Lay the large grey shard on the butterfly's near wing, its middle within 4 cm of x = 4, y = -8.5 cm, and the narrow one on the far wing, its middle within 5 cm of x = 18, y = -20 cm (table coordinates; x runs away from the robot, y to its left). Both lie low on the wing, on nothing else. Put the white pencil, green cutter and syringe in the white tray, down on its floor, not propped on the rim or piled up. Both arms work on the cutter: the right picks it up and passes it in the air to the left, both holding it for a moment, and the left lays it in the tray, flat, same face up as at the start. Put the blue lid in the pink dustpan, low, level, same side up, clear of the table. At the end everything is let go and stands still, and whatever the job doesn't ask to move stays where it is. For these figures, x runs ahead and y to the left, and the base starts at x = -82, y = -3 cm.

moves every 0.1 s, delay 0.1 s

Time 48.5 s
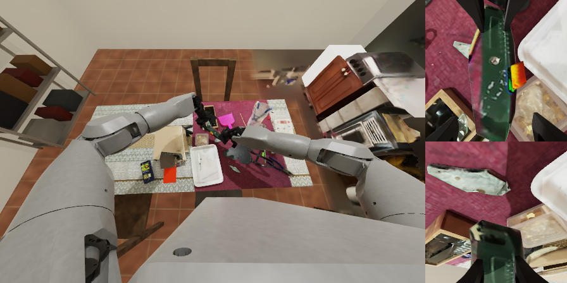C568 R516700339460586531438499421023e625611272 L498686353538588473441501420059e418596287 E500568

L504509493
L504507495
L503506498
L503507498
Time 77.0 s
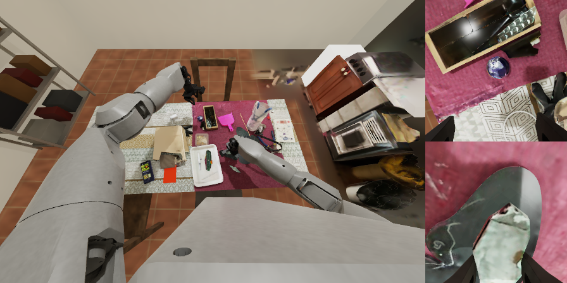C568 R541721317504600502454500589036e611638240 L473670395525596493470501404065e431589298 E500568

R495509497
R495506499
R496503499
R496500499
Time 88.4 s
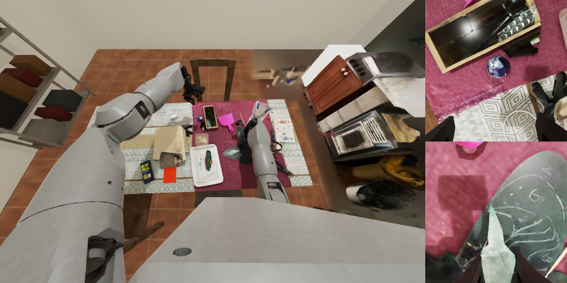C568 R563716350488599512570500572026e564645236 L473670395525597493470501405065e431589298 E500568

R505503504
R502501503
hold
hold
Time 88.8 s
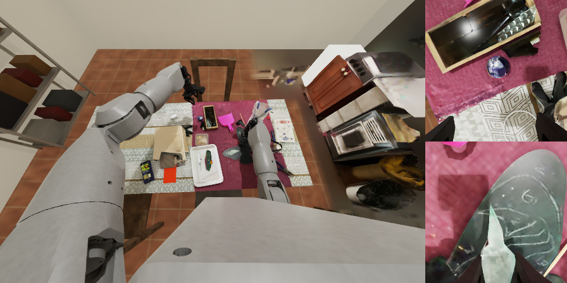C568 R564717351488599512570500571026e564644238 L473670395525597493470501405065e431589298 E500568

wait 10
R498506501
R496512503
R496515503
R492513504
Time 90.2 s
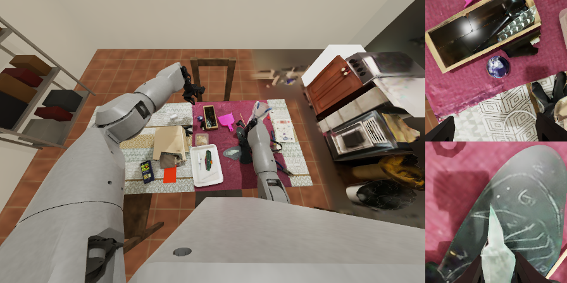C568 R565721352489599512570499571026e564644239 L473670395525597493470501405065e431589298 E500568

R493509503
R496506502
R498502500e506499500
Re506499499
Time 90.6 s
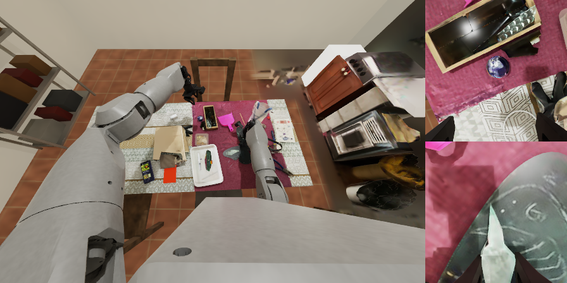C568 R563725353488599512570500571026e562643241 L473670395525597493470501405065e431589298 E500568

R501499499500500499515
R505499499500501499515
R504499499500501499511
R502499499
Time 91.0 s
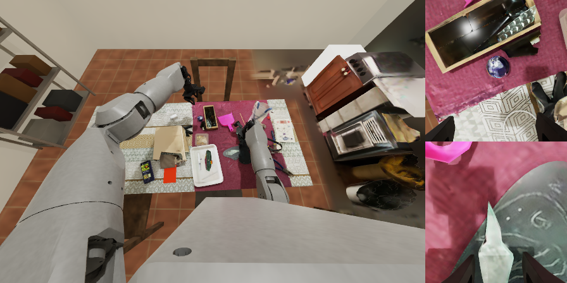C568 R561725353487598512570500571039e563643241 L473670395525597493470501405065e431589298 E500568

R502499499
R502499500
hold
R501475500
R500451500
R501437503
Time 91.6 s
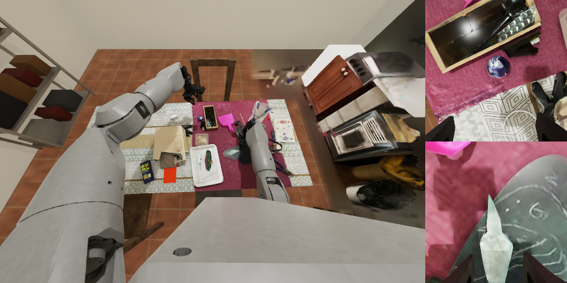C568 R562720352488599511571501571039e564644240 L473670395525597493470501405065e431589298 E500568

R503437504
R503439500
R503440496
R502446483501499500500
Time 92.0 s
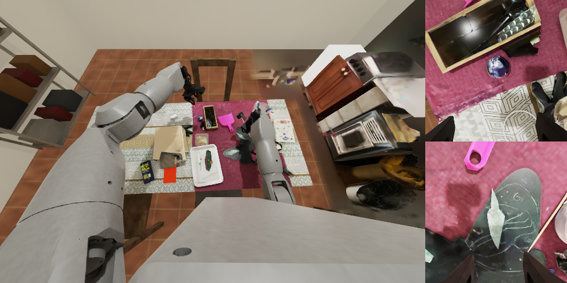C568 R562698353488599512571501571039e569645238 L473670395525597493470501405065e431589298 E500568

R501451473502499501500e497504476
R501468466503499502508e483506466
R492483463503499505508
R484490459502497506505
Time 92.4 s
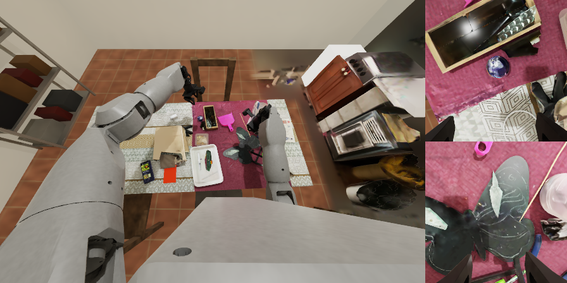C568 R566677346489598516571497570043e572647231 L473670395525597493470501405065e431589298 E500568

R493494472501499503500e483502472
R496495473501499503505e481500472
R493493470503499504505
R488492461503498505500
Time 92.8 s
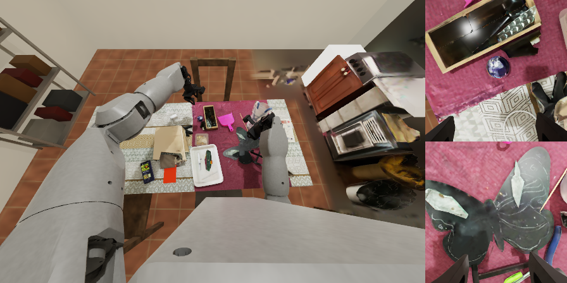C568 R563675332483597518570499572049e567648217 L473670395525597493470501405065e431589298 E500568

R495499470
R496499472501499502506
R496494470503499503506
R495492462503499504500
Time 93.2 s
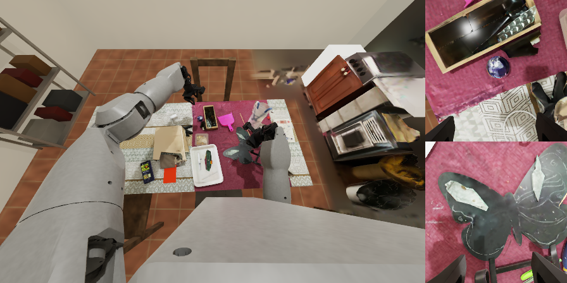C568 R561673320479596521568499573054e565648204 L473670395525597493470501405065e431589298 E500568

R495498470500499503500
R496498471501499503505
R495493470503499504505e505493464
R495492461503499504500e507490455
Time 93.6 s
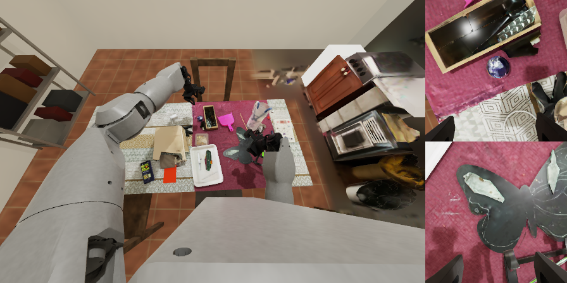C568 R560671309475594524568499574058e564647191 L473670395525597493470501405065e431589298 E500568

R497499469
R499499471501499502506
R497494470502499503506
R497493463502499503500e507484456
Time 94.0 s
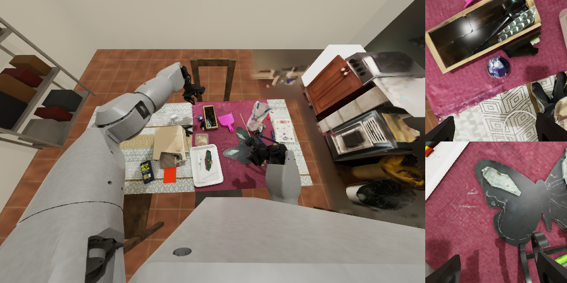C568 R559670297472592527567499575063e565644177 L473670395525597493470501405065e431589298 E500568

R495497469501499503500e510486465
R497498475501499502506
R500497480501500501505
R498495481501499502500
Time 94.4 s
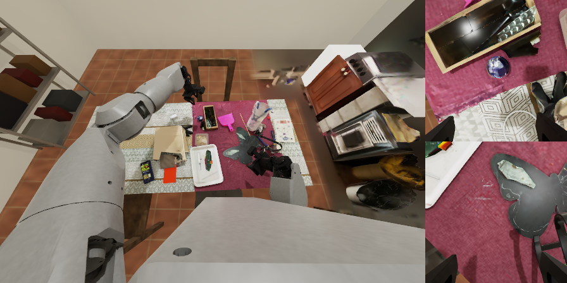C568 R558668286469591528566499575068e567639164 L473670395525597493470501405065e431589298 E500568

R497497483e506489480
R498497487e508491484
R499498489500500501500
R499497491
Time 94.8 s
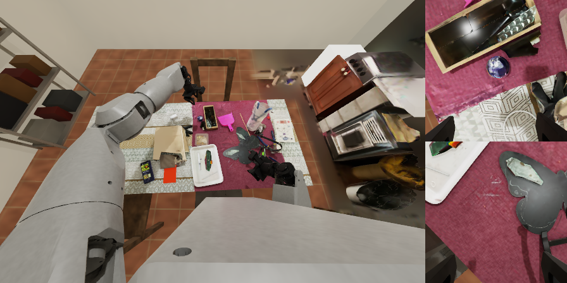C568 R558667280467590529566500576069e568636157 L473670395525597493470501405065e431589298 E500568

R497497491501499502500
R498497492
R498498492e504492489
R498498494e505494493
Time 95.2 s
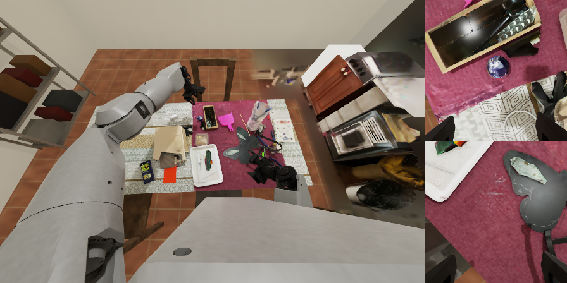C568 R557667277466589530565500576069e568633153 L473670395525597493470501405065e431589298 E500568

R499498497
R499498499
R498498500
R498498500
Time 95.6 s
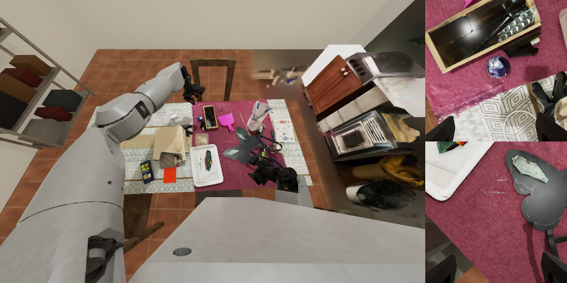C568 R557667276466589530565500576069e569633152 L473670395525597493470501405065e431589298 E500568

R498498500
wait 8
R500506500e499505500 L500506500e501506500
R501512500e499512500 L500512500e501513500
R501519500e499519500 L500519500e500519500
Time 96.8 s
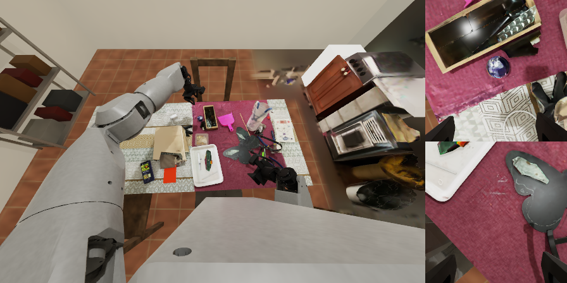C568 R557667276465589530565500576069e569633152 L473670395525597493470501405065e431589298 E500568

R500523500e500522499 L500523499e500522500
R500524500e500523500 L500524499e500523500
R500523500e500523499 L499523500e500523500
R500523500e500523499 L500524500e501523501
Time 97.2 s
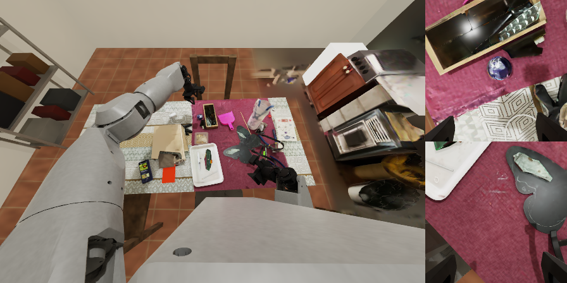C568 R558664273465589530565500576069e570630149 L474667392525597494471502404065e432586295 E500568

R501523500e500523500 L501524500e500523500
R501523500e500523500 L500524499e500523500
R500524500e500523499 L501523499e500523500
R500524500e500523500 L500523500e500523500
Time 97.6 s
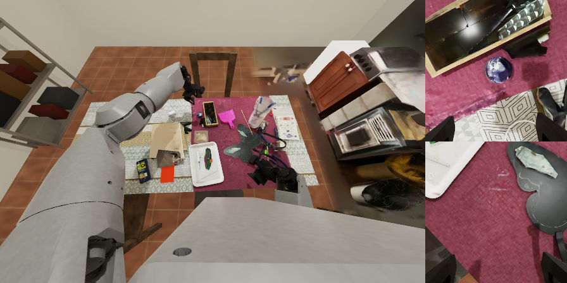C569 R554669274465589530565500576069e567634150 L470672393525597494471501404065e429590296 E500568

R501524500e500524500 L499523500e500523501
R501524500e500524500 L500523500e500523500
R500524500e500523499 L500523500e501523500
R500523500e500523500 L500523500e501523501
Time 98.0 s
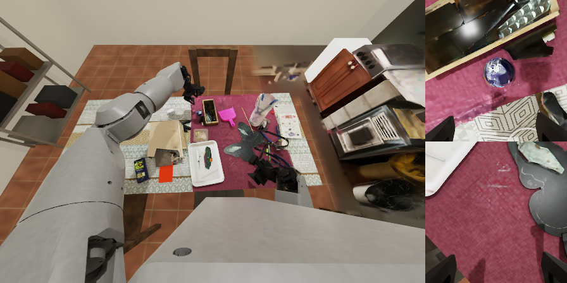C568 R552668278465589530565500576069e564634154 L469671397525597493470501405065e427590300 E500568

R500523500e500523499 L500523500e501523501
R500523500e500524499 L500523500e500524500
R501524500e500524500 L501524500e500524500
R501524500e500524500 L501524500e500523500
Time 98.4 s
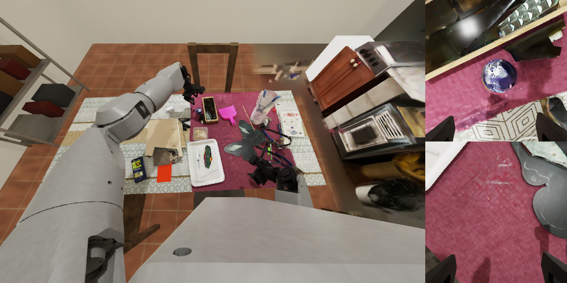C568 R553667278465589530564500577069e566633154 L467670396525597494471501404065e427588299 E500568

R501518500e500517499 L500517500e500517500
R500511500e500511499 L500511499e500511500
R500506500e500506499 L500507499e500506500
R501505500e500506500 L501505500e500505501
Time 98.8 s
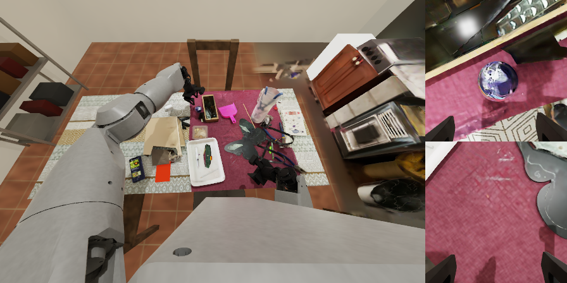C568 R554667276465589530565500576069e566633152 L470671395525597493470501404065e428589297 E500568

R501505500e500507500 L501504501e500505501
R500506500e500508500 L501505500e500506501
R500507500e500507499 L500505501e500506501
R501506500e500506499 L501505500e500505501
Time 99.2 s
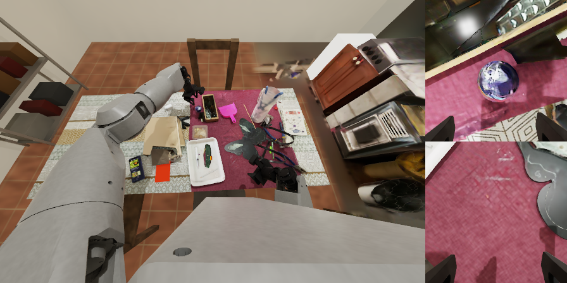C569 R553668275465589530565500576069e565634150 L469672394525597493470501405065e427590296 E500568

R501505500e500506500 L501504500e500505501
R501505500e500507500 L501504500e499505501
R501506500e500507500 L500505500e500506501
R500505500e500506499 L500505500e500505501
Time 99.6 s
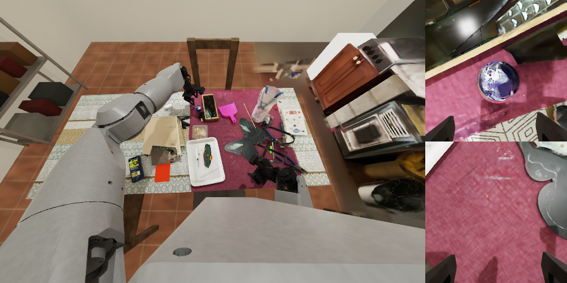C569 R553668275465589530565500576069e565634150 L469672394525597493470501405065e427590296 E500568

R500505500e500506500 L501504500e500505501
R501505500e500507500 L501505500e499506501
R501506500e500507500 L500505500e500506501
R501505500e499507500 L500505500e500505501
R500505500e500507500 L501505500e499505501
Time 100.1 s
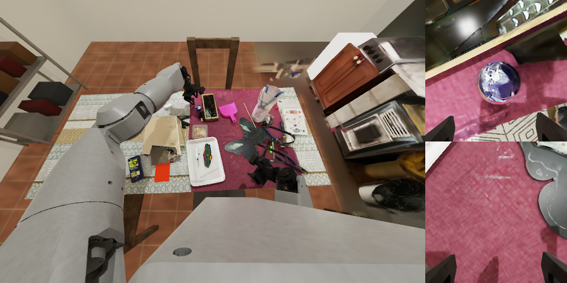C568 R553670279465589530565500576069e565636155 L468674398525597493471501404065e427592300 E500568

R500505500e500506499 L500504501e500505501
R501504500e500504500 L501502500e500503501
R501503500e500503500 Le500502501
R501502500e500503500 Le500502501
R501502500e500503500 Le500502501
R500502500 L500502500
R500502500
R500502500
R501502500
R500502500
R500502500 L500502500
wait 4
R500502500
hold
hold
L502516499499500500507
L504531497499500500507
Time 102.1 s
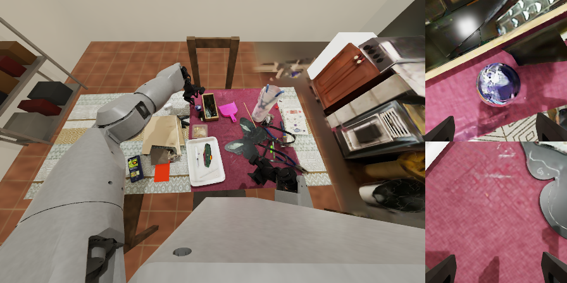C568 R553670279465589530565500576069e565636155 L468674397525597493471501404065e427592300 E500568

L507534495
L510532491
L508526494
L506522498
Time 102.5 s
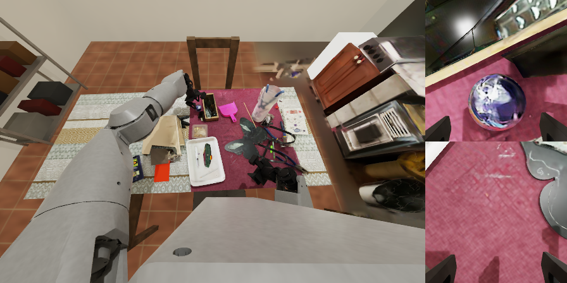C568 R553670279465589530565500576069e565636155 L470683397526596493471501404071e433596300 E500568

L504515499
L504511498
L504510498
L503510498
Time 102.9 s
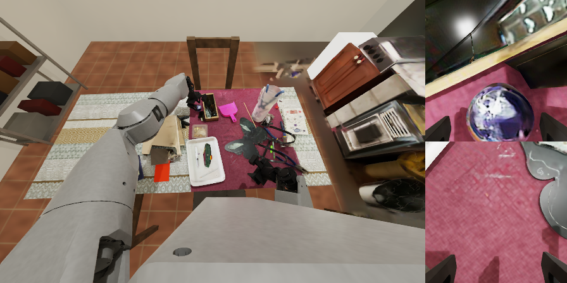C568 R553670279465589530565500576069e565636155 L471689397526596493471501404071e438598301 E500568

L502508498
L502506498
L501504498500500500495
L501504498500501500495
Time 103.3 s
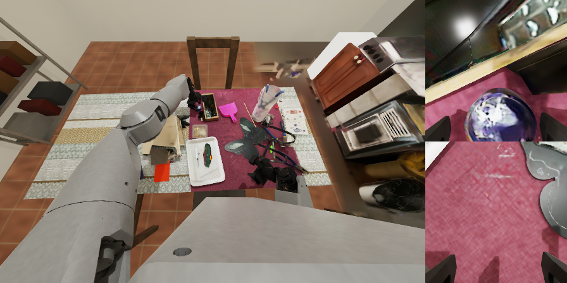C568 R553670279465589530565500576069e565636155 L472690397526596493471501404071e440599301 E500568

L500504498499501500490
L500503499499500500490
L500503499500500500490
L501502499500500500490
